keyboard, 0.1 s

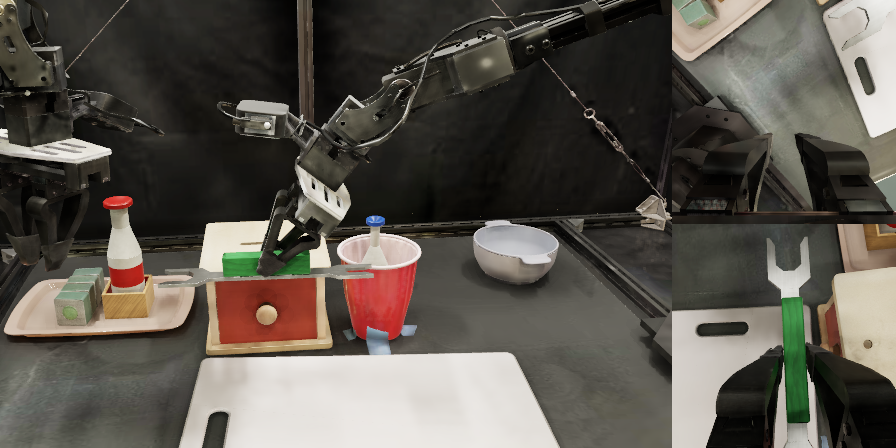R -72 299 640, -62 78 -4, -4 2 100, 16. L -273 264 573, 0 100 -1, 89 0 -46, 20. Camera 441, 0 37 93, 100 0 0

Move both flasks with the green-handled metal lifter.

R> d7 f7 s10 x16
